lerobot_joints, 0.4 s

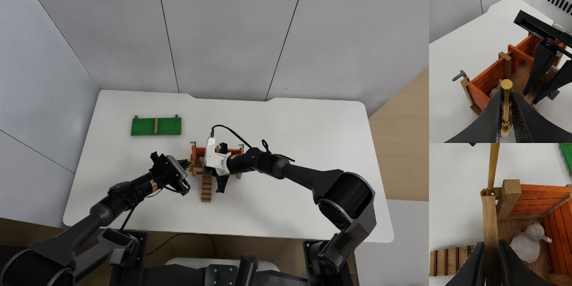R joints 44 106 -60 60 24 -96, 250 64 126, 9 65 -75, 100 -4 8, 11. L joints -18 65 -17 64 -25 -47, 246 132 192, 60 -62 -50, -72 -69 0, 8. Camera -32 36 968, 42 1 -91, 4 -100 1
{"right_j1.pos": 44.5, "right_j2.pos": 106.5, "right_j3.pos": -59.9, "right_j4.pos": 60.5, "right_j5.pos": 24.2, "right_j6.pos": -96.0, "right_grip.pos": 11, "left_j1.pos": -18.2, "left_j2.pos": 64.6, "left_j3.pos": -16.7, "left_j4.pos": 64.2, "left_j5.pos": -25.4, "left_j6.pos": -46.5, "left_grip.pos": 8}

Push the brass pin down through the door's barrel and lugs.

{"right_j1.pos": 42.4, "right_j2.pos": 108.0, "right_j3.pos": -62.8, "right_j4.pos": 56.3, "right_j5.pos": 29.4, "right_j6.pos": -89.7, "right_grip.pos": 0, "left_j1.pos": -18.2, "left_j2.pos": 64.6, "left_j3.pos": -16.7, "left_j4.pos": 64.2, "left_j5.pos": -25.4, "left_j6.pos": -46.5, "left_grip.pos": 1}
